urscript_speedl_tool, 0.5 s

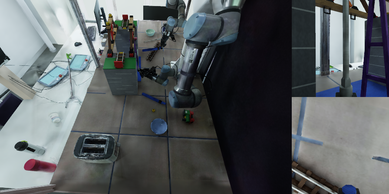R 200 919 1378, -25 97 -5, 21 0 -98, 21. L -58 903 961, -84 0 55, 55 0 84, 20. Camera 1019, 1 82 57, 100 -1 0

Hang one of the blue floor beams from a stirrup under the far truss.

speedl(in_tool([-0.094, 0.135, -0.082, -0.20, 0.12, -0.40]), a=5) # right
rq_move(255) # right
speedl(in_tool([0.000, 0.000, 0.000, 0.00, 0.00, 0.00]), a=5) # left
rq_move(254) # left
